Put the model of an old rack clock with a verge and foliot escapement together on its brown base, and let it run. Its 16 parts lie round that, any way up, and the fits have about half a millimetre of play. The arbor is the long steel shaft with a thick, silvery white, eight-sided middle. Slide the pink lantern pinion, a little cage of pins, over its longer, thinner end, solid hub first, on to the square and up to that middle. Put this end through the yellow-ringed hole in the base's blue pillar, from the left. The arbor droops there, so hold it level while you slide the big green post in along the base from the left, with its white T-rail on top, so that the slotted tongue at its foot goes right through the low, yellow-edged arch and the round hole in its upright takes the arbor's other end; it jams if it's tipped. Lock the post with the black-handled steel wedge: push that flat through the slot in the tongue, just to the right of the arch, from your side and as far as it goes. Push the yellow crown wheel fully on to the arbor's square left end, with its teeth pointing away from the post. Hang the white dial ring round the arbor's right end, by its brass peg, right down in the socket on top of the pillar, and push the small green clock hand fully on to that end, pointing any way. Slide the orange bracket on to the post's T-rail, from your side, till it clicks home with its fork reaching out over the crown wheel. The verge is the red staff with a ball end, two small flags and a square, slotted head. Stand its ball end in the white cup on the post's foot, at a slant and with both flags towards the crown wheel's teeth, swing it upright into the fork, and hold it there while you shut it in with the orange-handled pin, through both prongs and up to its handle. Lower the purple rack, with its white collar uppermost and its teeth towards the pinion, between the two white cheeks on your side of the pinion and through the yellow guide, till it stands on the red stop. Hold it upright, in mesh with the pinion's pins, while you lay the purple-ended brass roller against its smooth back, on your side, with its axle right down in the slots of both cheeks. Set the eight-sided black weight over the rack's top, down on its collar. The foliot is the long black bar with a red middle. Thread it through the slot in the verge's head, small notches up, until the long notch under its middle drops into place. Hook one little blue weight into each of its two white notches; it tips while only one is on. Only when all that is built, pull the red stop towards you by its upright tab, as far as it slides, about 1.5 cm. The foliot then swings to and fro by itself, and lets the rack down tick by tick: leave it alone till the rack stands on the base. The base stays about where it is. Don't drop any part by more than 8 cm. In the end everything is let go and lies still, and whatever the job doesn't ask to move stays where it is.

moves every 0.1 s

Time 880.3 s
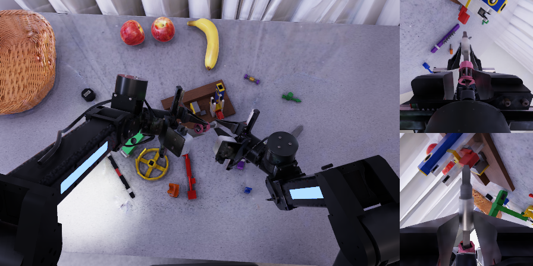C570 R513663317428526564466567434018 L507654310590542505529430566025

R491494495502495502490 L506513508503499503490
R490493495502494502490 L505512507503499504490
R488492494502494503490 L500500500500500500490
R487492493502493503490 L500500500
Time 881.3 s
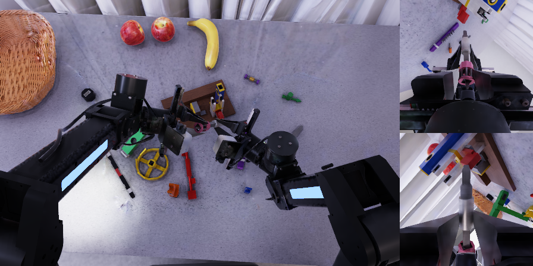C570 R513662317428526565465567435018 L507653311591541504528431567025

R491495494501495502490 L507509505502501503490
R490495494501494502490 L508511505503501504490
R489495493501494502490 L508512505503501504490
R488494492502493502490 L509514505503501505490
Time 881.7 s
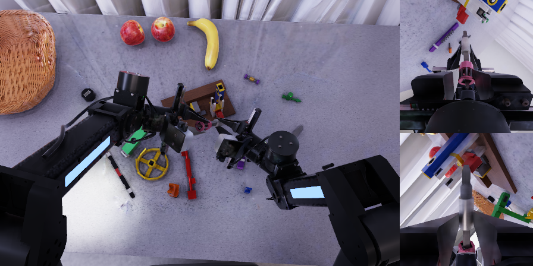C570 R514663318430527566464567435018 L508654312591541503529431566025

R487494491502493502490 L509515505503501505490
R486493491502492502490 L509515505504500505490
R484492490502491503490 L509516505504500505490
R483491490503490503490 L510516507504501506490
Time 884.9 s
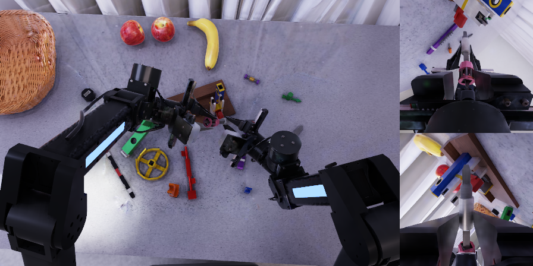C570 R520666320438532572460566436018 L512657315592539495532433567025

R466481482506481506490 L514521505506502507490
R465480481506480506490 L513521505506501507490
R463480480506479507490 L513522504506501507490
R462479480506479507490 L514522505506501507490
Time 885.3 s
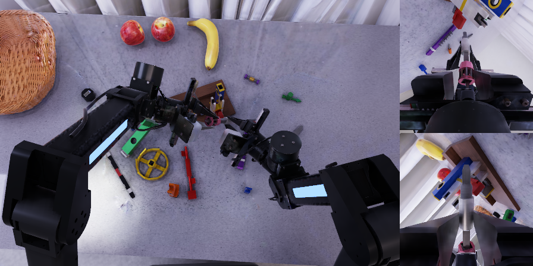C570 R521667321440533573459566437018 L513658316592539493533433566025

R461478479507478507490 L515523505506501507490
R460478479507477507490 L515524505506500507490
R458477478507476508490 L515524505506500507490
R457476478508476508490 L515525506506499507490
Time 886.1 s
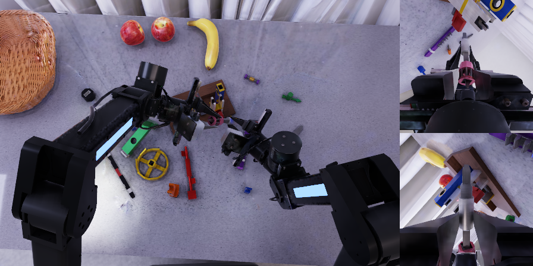C570 R523668321443535575458565437018 L515659317592538492533434567025

R453472477509474509490 L513523505508499509490
R453472477509474509490 L513523505508499509490
R453472477509474509490 L513523504507499509490
R453472477509474509490 L513523505507499509490
R453472477509474509490 L513523505507499509490
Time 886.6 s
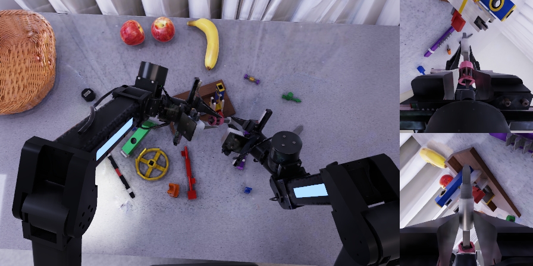C570 R523668322444535575458566437018 L515659317592538492533433567025

R452472477508474509490 L512523504508499509490
R452472477508473509490 L512523504508499509490
R452473477508473509490 L512523504508499509490
R452473476508473509490 L511520504506500507490
R452472476508473509490 L510518503505500506490
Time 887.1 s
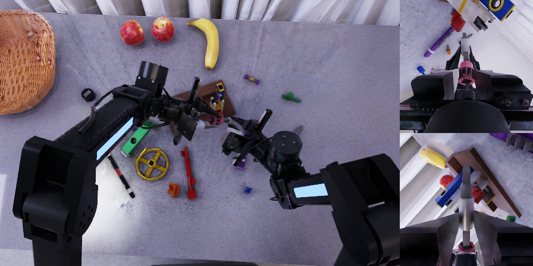C570 R524668322444535575457565437018 L516659317592538492533433567025

R452472476508473509490 L509515502504501505490
R452473476508473509490 L508512501503501504490
R452473476508473509490 L507510501502502502490
R452474476508474509490 L506509500502502501490
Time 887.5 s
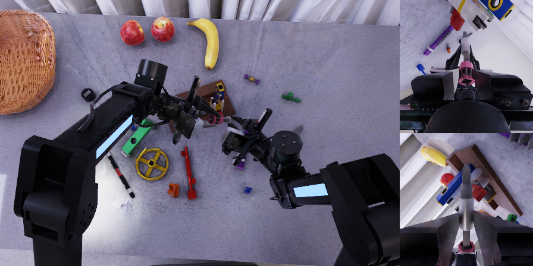C570 R523667322443533575457566438018 L515658317593536490533434568025

R453475476507474508490 L509513501504502503490
R455477476507475508490 L512517502505502505490
R456478475506475508490 L514519503506502506490
R456478476506475508490 L515521503507503506490
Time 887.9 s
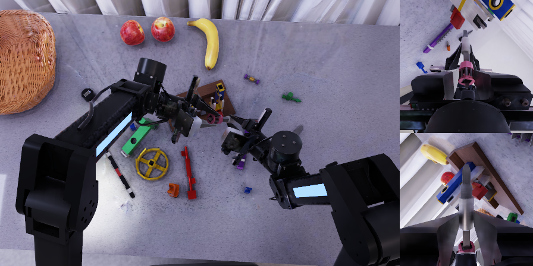C570 R523667322443533575457566438018 L515658317593535488533435569025

R455478476507475508490 L517523504508503507490
R454477475507474508490 L517523504508503507490
R453477474507473508490 L517524504509503508490
R451476474507472508490 L518526504509503508490
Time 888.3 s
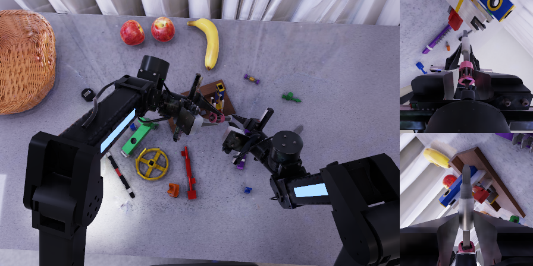C570 R524667323445534576456566439018 L516659318593535486535435568025

R450476473507472508490 L517526503509503508490
R448476473507471508490 L518527504509503508490
R447474473508471509490 L519528504510503508490
R446474472508470509490 L520529504510502508490
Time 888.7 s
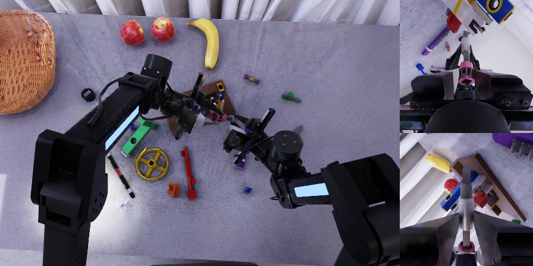C570 R526668323447535577455566440018 L517660319593534484536435567025

R444473471508469510490 L520529504510501508490
R443472471508468510490 L521530504510501509490
R442470471509468510490 L521530505510501509490
R441470471509467510490 L521531504510501509490
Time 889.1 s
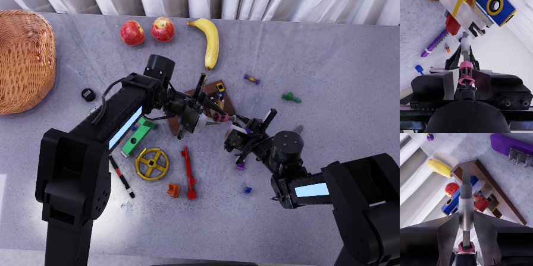C570 R527669323449536578454565440018 L519660319593534484536435567025

R439469470509466511490 L520531504510501509490
R437468470510466511490 L519529504510501509490
R436467470510465511490 L518528503510500509490
R435466470510465511490 L517528503510500509490
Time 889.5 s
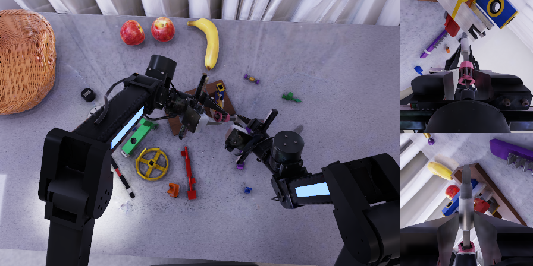C570 R528670323451538579454565440018 L519661319593534484535435567025

R435466470510465511490 L517528503510500509490
R435466470511465512490 L517527503510501510490
R435466470511465512490 L517527503510501510490
R435465470511464512490 L516528503510500510490
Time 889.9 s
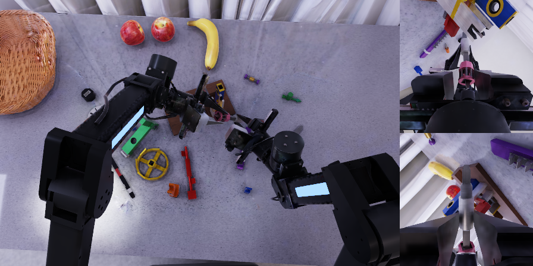C570 R528670323451537579453565440018 L520661320593534483536435567025

R434467469510464511490 L516529502510500510490
R434467469510464511490 L516529502510500510490
R435466469510464511490 L516528502510500510490
R434466470510464511490 L516528502510500510490
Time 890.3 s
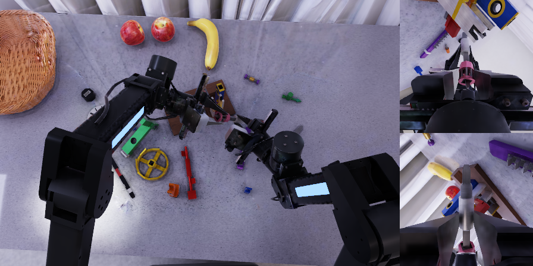C570 R528670323451538579454565440018 L520661320593533483535435567025

R434466470511464512490 L516527503510501510490
R434465470511464512490 L516527503510501510490
R434465470511464512490 L516527502510501510490
R434466469510464511490 L516528502510500509490
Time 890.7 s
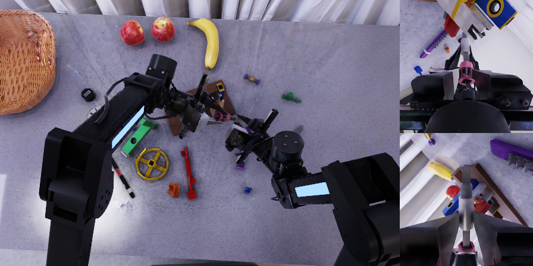C570 R528670323451537579453565440018 L520661320593534483536435567025

R434466469510464511490 L516528502510500509490
R434466469510464511490 L516527502510500509490
R434465470511464512490 L516527502510501510490
R434465470511464512490 L516526503511501510490
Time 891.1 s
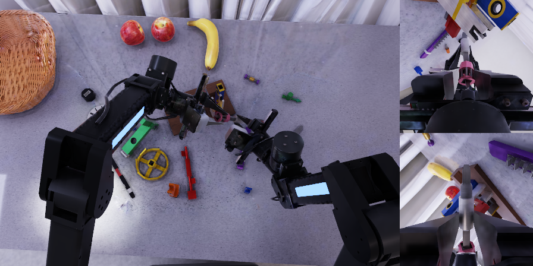C570 R528670323451538579454565440018 L520661320593533483535435567025

R434465470511464512490 L516526502510501510490
R434465469510464511490 L516527502510500510490
R434466469510464511490 L516528502510500510490
R434466469510464511490 L507513501505501505490
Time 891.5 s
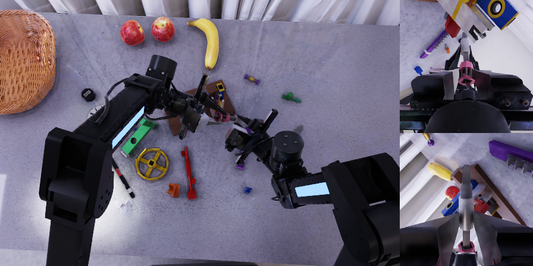C570 R528670323451538579454565440018 L520662320593534483535435567025

R434465470511464512490 L499498499500501500490
R435466470510464511490 L498498499501501501490
R440471470508466510490 L501503500505501503490
R446477469506469509490 L504506499507501505490
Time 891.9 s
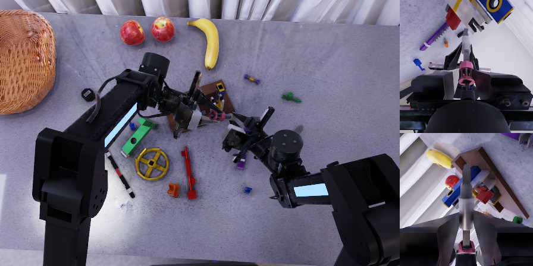C570 R524666323445532577455566440018 L516658319594530483534437570025

R448479470506470508490 L503506499507501504490
R450481470506471508490 L501504499506501504490
R453482471505472507490 L499504499506501504490
R455484471504473506490 L499503499505501504490
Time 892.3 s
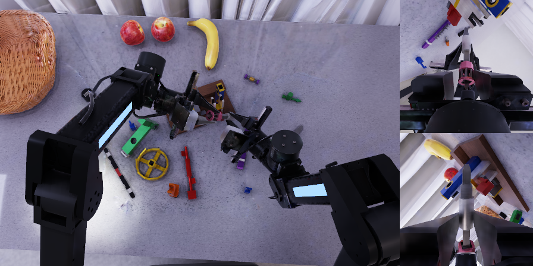C570 R522664323441529575456567440018 L514656318593532483534437570025

R457486472504475505490 L498503499505501503490
R460488473503476505490 L498503499506503504490
R463489474503477505490 L498503499508504505490
R466490475503478504490 L499503500509506505490
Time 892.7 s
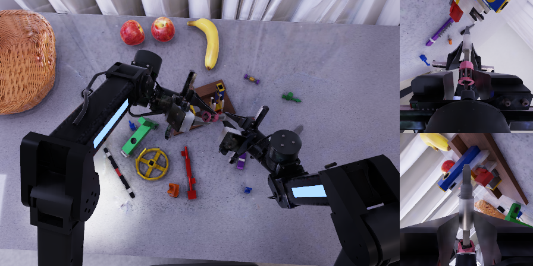C570 R519662322437527573458567439018 L512654316592535481538436567025

R468493476502480504490 L499504501509507505490
R469494477501481503490 L500505502508506503490
R470496477501481503490 L501506503507505503490
R472497477501482502490 L502506504506503501490
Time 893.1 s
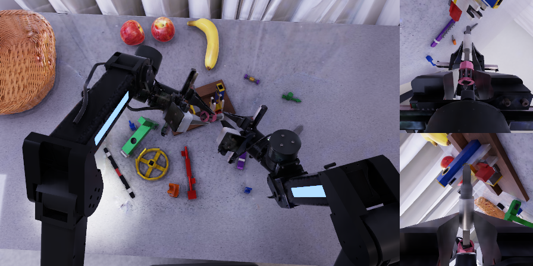C570 R518661322436526572458567439018 L511653316589540478545435562025

R473497477501482502490 L503506504505502501490
R473497478501483502490 L504507504505501500490
R473497478501483502490 L504507505504501500490
R474497478501483502490 L504506505505501500490
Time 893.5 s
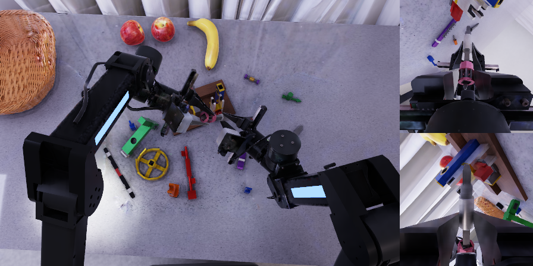C570 R518662321436526572459567439018 L510653316589540477545435561025

R474496479501483502490 L504506505505501500490
R474496479501483502490 L504506505505501500490
R474497479501483502490 L504506505505501500490
R474497479501483502490 L502503503504499501490
R474497478501483503490 L499501500503498502490
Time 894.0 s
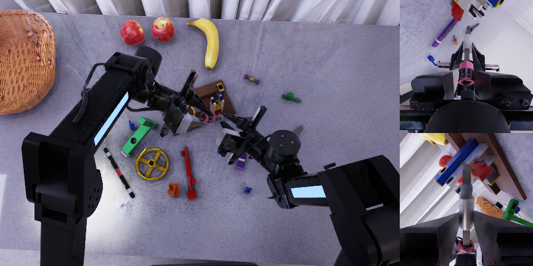C570 R517662321435526571459567438018 L510653315589540477545435561025

R475496480501484503490 L498498501504498502490
R477496481501485502490 L498496502505498501490
R479498482501486501490 L497496502505497501490
R481500483500487501490 L496494501505496501490
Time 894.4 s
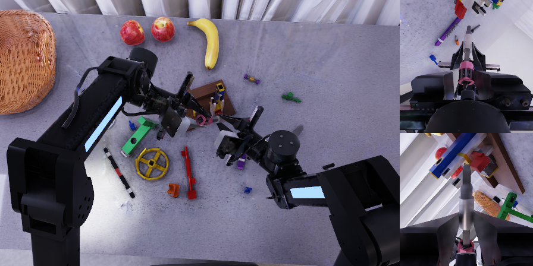C570 R515660320431524568461567437018 L508652313588544481545436562025

R484500485500489501490 L495492502506496501490
R487502487500491500490 L494491502506496500490
R490504488499492499490 L495491501505496500490
R492506489499493499490 L495491501505496500490
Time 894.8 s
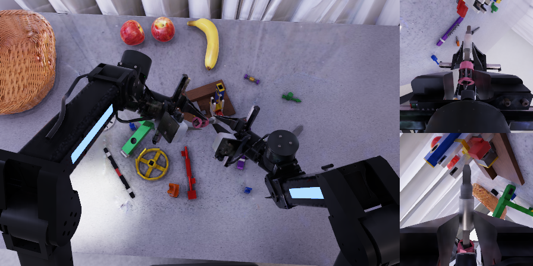C570 R512659318426521564464567436018 L506650311587547486545435561025

R495506492499495499490 L496490502505497499490
R497507494499497498490 L496489504505497499490
R499509495498499498490 L497490505504497499490
R501510496498500497490 L497490505504497498490
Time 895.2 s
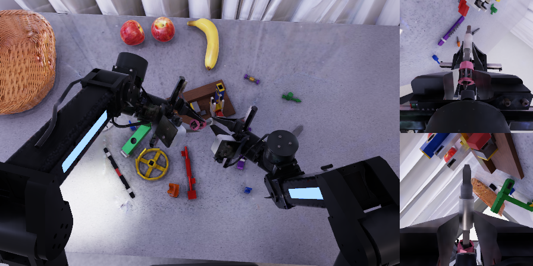C570 R510657317424519562465568436018 L504648310587548489544434561025

R502511497497500497490 L498491506503498498490
R503512498497501497490 L499492507503499498490
R504512498497501497490 L500492507503499498490
R504512498497501497490 L500492507503499498490
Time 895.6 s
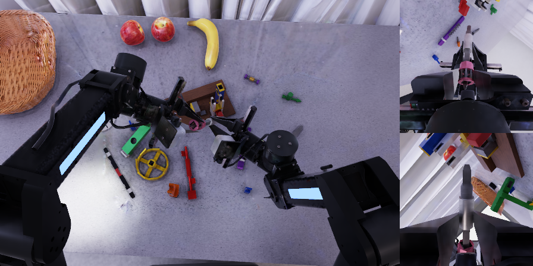C570 R510657317423519561465568436018 L504648310587549490544434561025

R504513498496501497490 L500493507503499498490
R504513498496501497490 L500493507503499498490
R504513498496501497490 L500493507503499498490
R504512498497501497490 L500493507503499498490
R504513498497501497490 L500497503503499500490
R505513498497501497490 L500500500502498501490
R505513498496501497490 L498498499503497501490
R506513499496502497490 L497495500503496501490
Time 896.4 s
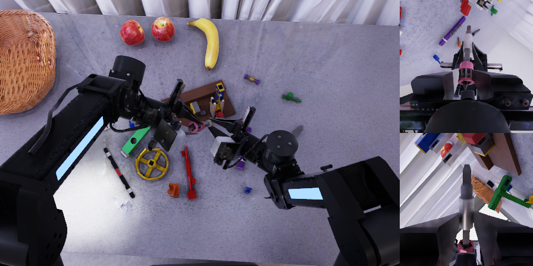C570 R509657316422519559467568434018 L503648308586550492544435562025

R507511502497504497490 L495491500503495500490
R508510504498505497490 L494487500503495500490
R509510505497506497490 L493485500504495498490
R511512506496507497490 L492484499504494498490
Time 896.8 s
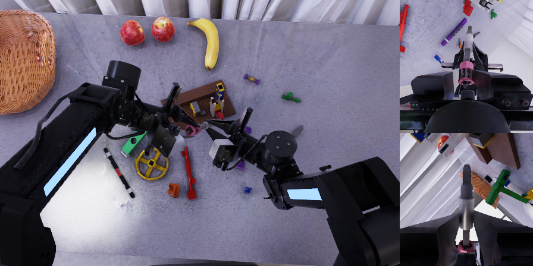C570 R507656314419517556470569434018 L501647306585552497542435563025

R513515507495508496490 L493483500503494498490
R516516510495510496490 L494482501504495497490
R518518511494511495490 L494483501503495497490
R519520512494512495490 L493483502503496497490
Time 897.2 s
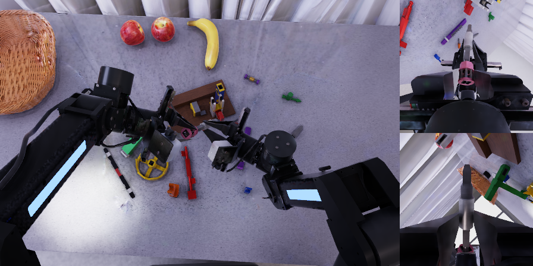C570 R507656314419518556470569434018 L499644304585552502539434564025

R518519511494512495490 L495485503504497497490
R509508506497507498490 L498488502504498497490
R503498506500504500490 L500493500502499498490
R505487514504506502490 L500504497
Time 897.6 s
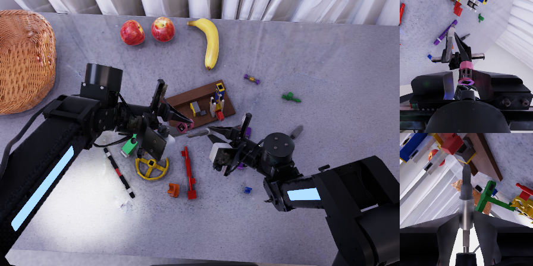C570 R509663313422526557472566430018 L497639306587549507535429562025

R506489512503506502490 L500506497
R505493508502504502490 L500505498
R502495504 L500505498
R501497502 L500505498
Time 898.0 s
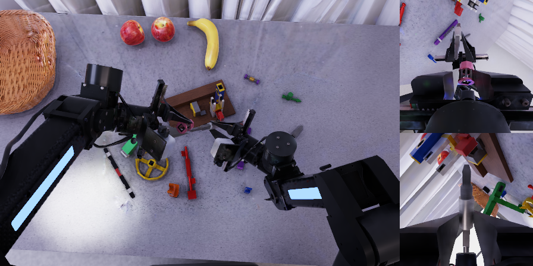C570 R510661315424524560468567433018 L497639306587549507535430562025

L500505498
L500504499
L500503499
L500503500
L500503500
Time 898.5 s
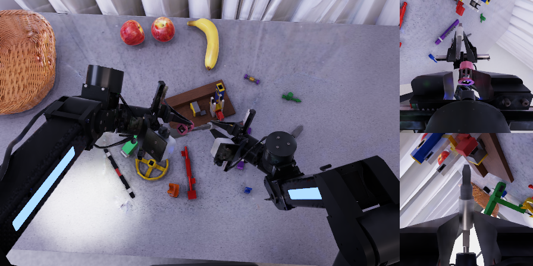C570 R510661315424524560468567433018 L497640305587550507535430563025

hold
hold
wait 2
L500502499500501498490
L500505499499503497490
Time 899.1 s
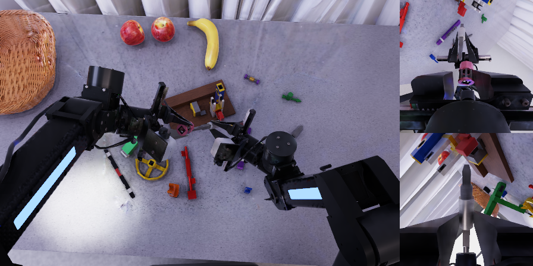C570 R510661315424524560468567433018 L497641305587550506535431563025

L499505499498503495490
L499504499498504494490
L499501499499503494490
L500502500499503495490
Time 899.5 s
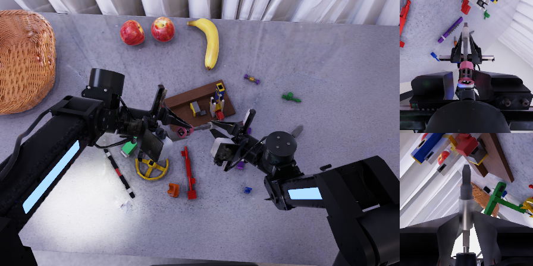C570 R510661315424524560468567433018 L497644305589546502534431564025

L500502500499502495490
L500503501499502495490
L502502502500502497490
L504502503
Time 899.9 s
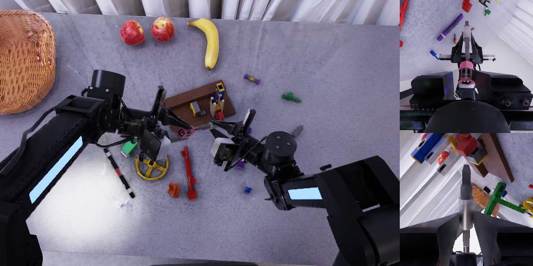C570 R510661315424524561468567433018 L498645305591542499532431565025

L504503504
L504504504
L504506505
L504505505
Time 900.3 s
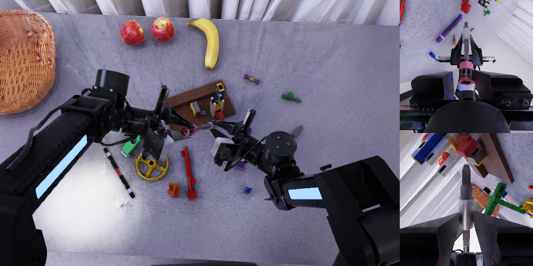C570 R510661316424524561468567433018 L499647306591542499532431565025

L504505505
L504505505
L503505504
L503505505
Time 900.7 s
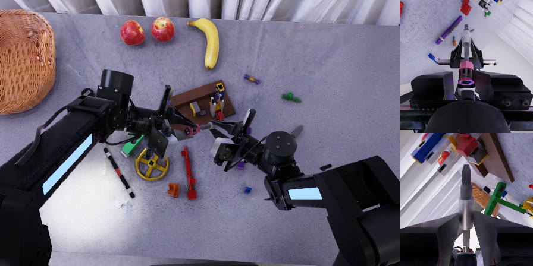C570 R510661315424524561468567433018 L501649307591542499532431565025

L504505505
L504505505
L504506505
L504506505
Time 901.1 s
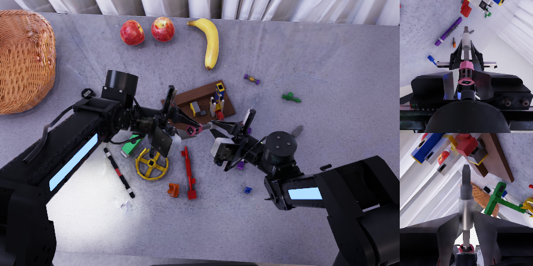C570 R510661315424524560468567433018 L502650308591541499532431565025

L503505505
L503505505
L505507506
L505508506
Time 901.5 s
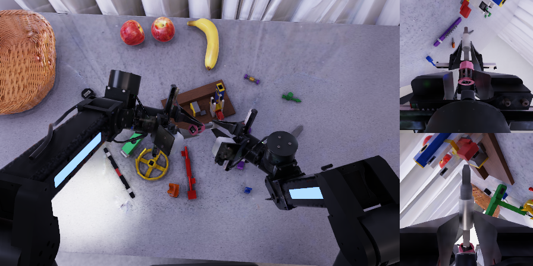C570 R511661316425525562467567433018 L504651309592540498531431566025

R498499499 L505509506
R496498498 L505510506502499502490
R495497497 L506510506502499502490
R494497497501497501490 L506511506502499503490
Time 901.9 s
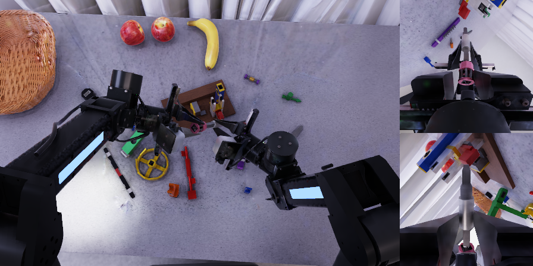C570 R513662317427526564466567434018 L505652310592538498530431566025

R493496496501496501490 L507512506503499504490
R492496495501496501490 L500500500500500500490
R491495495502495502490 L500500500
R491494495502495502490
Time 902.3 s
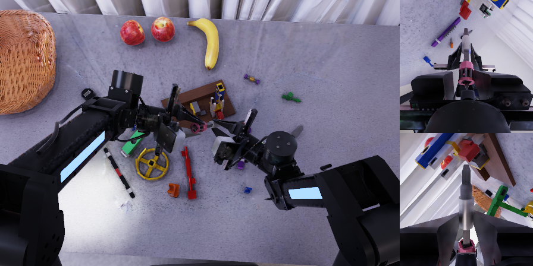C570 R511661316426524563466567434018 L505652310593538498529432567025

R498499497
R498499497 L501501501
R498499497 L503503503
R497499497 L504505504502500502490
R497499497 L505507505503500502490
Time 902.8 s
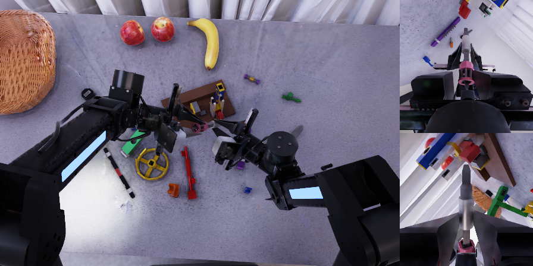C570 R512661317426524563466567434018 L505652310593537498529432567025

R496499497 L505509506503500503490
R495499497 L505508506503500503490
R494497496501497501490 L505510506503500503490
R492497495501496501490 L506511506503500504490
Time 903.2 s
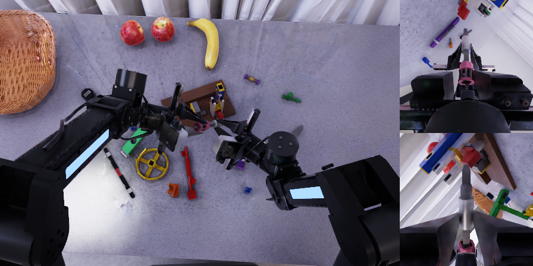C570 R513662317428525565465567435018 L507653311593537497530432567025

R491497495501495501490 L505512506504500504490
R490496494501494501490 L506513507504500505490
R489495494501494501490 L507514507505500505490
R488494493502494502490 L506513506505500505490
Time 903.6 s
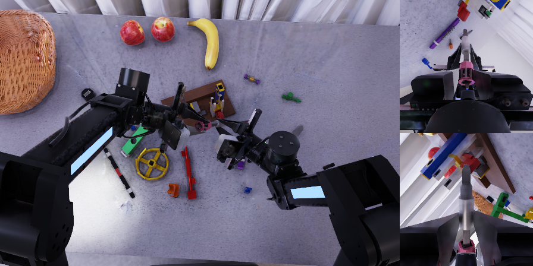C570 R515663318429527565464566434018 L508654312593537496530432567025

R486492493503493502490 L506513506505500505490
R485491493503493502490 L506513507505500506490
R484491492503492503490 L507514507505500506490
R483491491503491503490 L507515506505499506490
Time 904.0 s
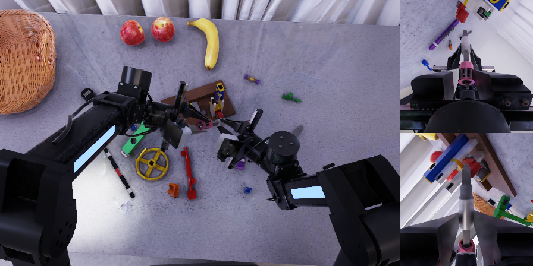C570 R516664318431528567463566435018 L508655313593537495531432566025

R482490490503490503490 L507515506505499505490
R482489490503490503490 L507515507505499505490
R481489489503489503490 L507516506505499506490
R480487489504489504490 L507515506505499506490
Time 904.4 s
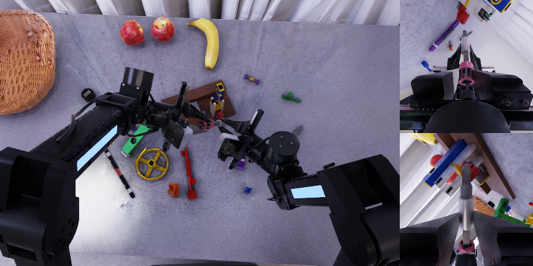C570 R516665318432529568463566434018 L509656313593537495531432566025

R479486489504489504490 L506514506505499506490
R478486489505488504490 L506514506505499506490
R478485489505488504490 L505513506505499506490
R477485489505488504490 L505513505505499506490
